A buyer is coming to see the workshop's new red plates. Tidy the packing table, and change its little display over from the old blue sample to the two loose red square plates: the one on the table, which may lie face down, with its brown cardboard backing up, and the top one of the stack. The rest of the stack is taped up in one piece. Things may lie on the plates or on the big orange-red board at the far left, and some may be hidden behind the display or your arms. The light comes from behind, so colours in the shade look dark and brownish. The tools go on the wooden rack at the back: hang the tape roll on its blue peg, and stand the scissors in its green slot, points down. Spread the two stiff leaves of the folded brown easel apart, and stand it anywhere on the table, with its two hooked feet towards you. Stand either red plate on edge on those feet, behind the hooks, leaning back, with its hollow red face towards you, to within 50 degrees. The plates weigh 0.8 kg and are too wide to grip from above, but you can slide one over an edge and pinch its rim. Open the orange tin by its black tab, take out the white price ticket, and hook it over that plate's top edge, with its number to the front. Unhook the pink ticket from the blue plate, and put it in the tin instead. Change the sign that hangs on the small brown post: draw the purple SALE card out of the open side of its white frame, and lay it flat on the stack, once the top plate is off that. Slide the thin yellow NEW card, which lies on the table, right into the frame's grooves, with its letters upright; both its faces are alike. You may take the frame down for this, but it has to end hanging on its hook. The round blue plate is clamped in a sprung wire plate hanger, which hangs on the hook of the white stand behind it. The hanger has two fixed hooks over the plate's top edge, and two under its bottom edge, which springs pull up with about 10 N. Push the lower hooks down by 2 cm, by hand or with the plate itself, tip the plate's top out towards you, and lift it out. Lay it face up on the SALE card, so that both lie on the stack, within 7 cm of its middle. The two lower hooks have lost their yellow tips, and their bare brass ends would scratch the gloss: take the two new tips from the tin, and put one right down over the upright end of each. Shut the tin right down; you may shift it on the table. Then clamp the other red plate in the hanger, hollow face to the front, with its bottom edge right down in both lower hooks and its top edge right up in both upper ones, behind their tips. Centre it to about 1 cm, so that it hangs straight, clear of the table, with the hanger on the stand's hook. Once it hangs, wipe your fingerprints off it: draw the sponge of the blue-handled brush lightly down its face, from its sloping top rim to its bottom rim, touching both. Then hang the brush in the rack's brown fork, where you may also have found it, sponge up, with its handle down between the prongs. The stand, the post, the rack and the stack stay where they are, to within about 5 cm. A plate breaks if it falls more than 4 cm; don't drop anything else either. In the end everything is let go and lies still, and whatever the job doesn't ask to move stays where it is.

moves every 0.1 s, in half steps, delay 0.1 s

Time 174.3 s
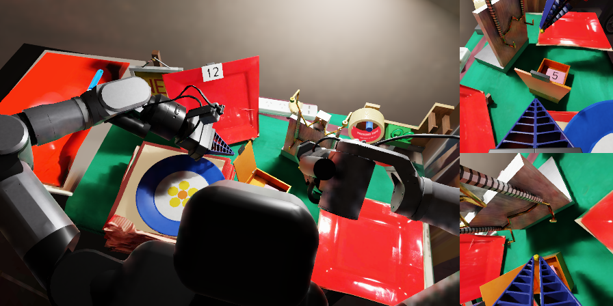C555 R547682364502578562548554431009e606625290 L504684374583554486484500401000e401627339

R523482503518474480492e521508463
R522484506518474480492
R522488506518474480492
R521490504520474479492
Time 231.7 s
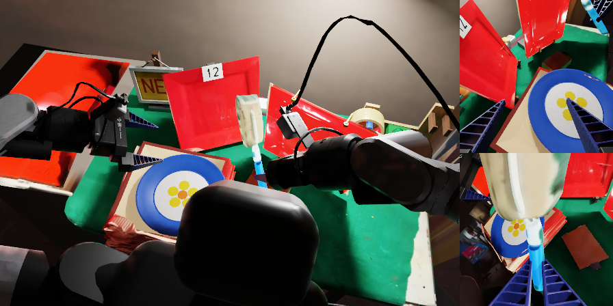C555 R515658344438568538576542549015e593593266 L461665369586547521523501403092e379616294

R494486499488524527490
R494488499488526527490
R493490497487526525490 L502502498
R493488497487524525490
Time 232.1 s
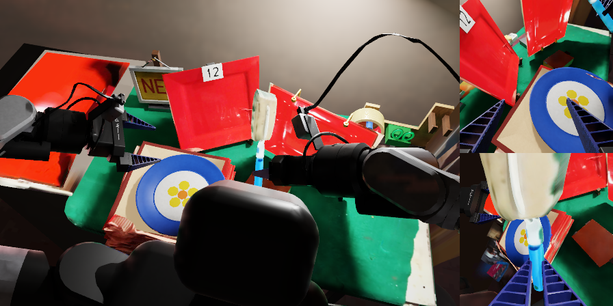C555 R514655344433560544574560530015e597595262 L460665370586547521524500403092e379616294

R493488497485524526490
R493490497485524526490
R495490497487524525490
R495490497485524526490
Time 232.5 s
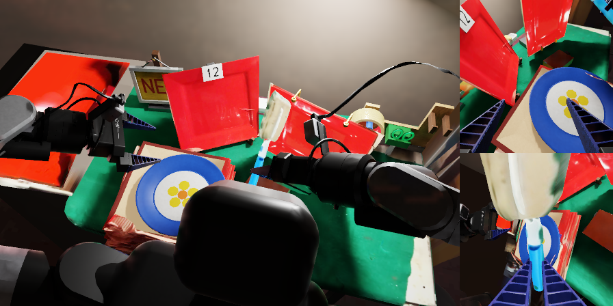C555 R513653344432553550566574512015e599597259 L460665370586547521524500403092e379616294

R495488497486522528490
R496488499486522528490
R497488503485522526490
R497486505485522526490
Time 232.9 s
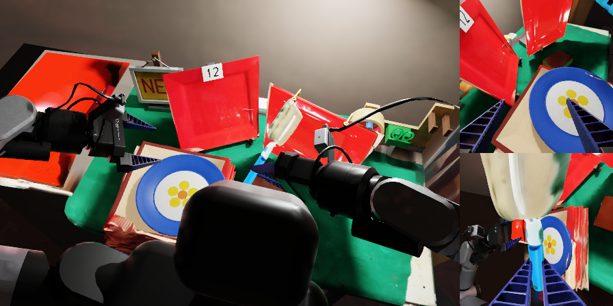C555 R512651343431545557549587491015e601600255 L460665369586547521524500403092e379616294

R500484508486524528490
R500482510486524528490
R501480514488522527490
R504480518488522527490
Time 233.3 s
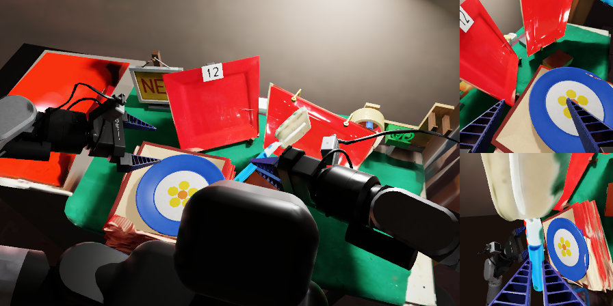C555 R512647346434538564528592474015e602601254 L460665369586547521524500403092e379616294

R505480523488522527490
R505480523489522525490
R503486516493514516490
R499496515497504507490
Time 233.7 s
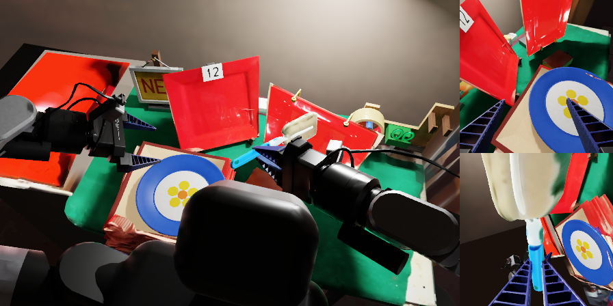C555 R513643350438532571507593464015e603603254 L460665369586547521524500403092e379616294

R500502518
R504502520
R503500512
R502500510
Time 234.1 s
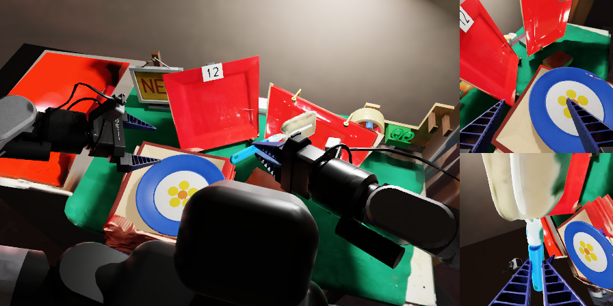C555 R513643353438532571505593463015e604603257 L460665369586547521524500403092e379616294

R501500512
R501500514
R503500514
R503502514
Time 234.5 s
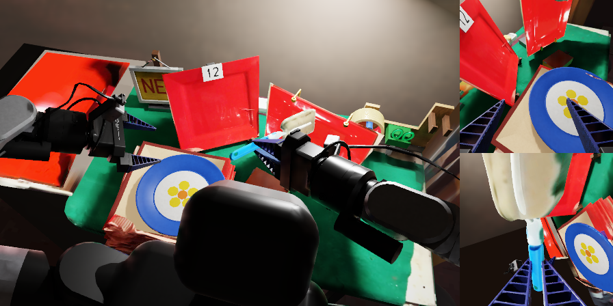C555 R513644355438532571505593463015e604603259 L460665369586547521524500403092e379616294

R502500510
R503500505
R503498503
R503498503
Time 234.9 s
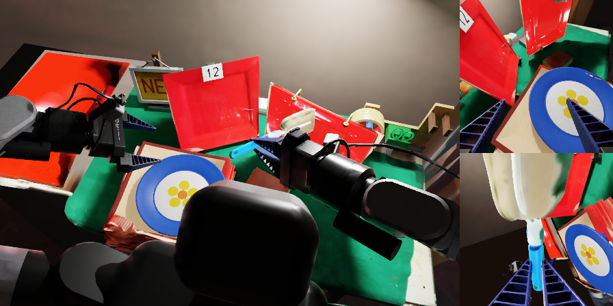C555 R513644356437532571505593463015e604604261 L460665369586547521524500403092e379616294

R503498503
R503498503
R503498503
R503498503
R503498503
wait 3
